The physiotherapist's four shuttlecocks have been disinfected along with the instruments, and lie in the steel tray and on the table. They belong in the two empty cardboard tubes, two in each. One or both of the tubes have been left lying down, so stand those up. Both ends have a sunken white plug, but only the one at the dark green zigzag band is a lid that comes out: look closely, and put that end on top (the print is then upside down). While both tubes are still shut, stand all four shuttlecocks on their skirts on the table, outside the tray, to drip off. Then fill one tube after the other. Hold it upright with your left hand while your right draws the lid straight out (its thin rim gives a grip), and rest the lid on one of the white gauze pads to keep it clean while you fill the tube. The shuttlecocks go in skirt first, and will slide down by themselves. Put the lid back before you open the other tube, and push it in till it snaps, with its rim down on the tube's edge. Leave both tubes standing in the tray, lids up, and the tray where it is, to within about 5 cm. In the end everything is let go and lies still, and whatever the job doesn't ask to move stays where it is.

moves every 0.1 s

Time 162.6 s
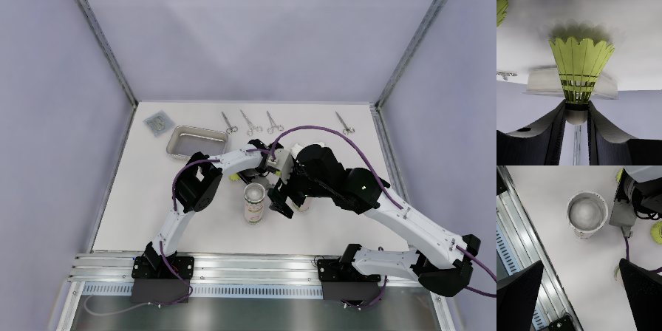C559 R522671331430565531542501591083 L487725387459584535437502422020

L495498497501502508500
L495498497501502508500
L495498497501502507500
L495498497501502507500
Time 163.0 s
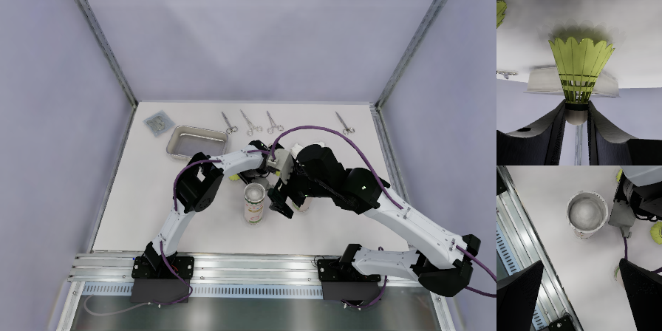C559 R522671331430565531542501591083 L487725387457583536437501423020

L495498497500501505540
L496498498500501503540
L496498499499500502531
L497499499
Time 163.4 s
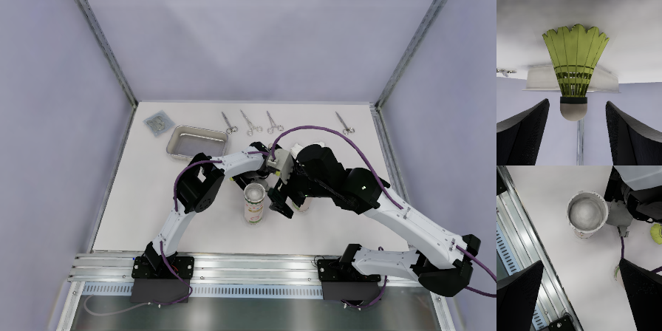C559 R522671331430565531542501591083 L487725387455581537436499423060

L499499499
hold
hold
hold
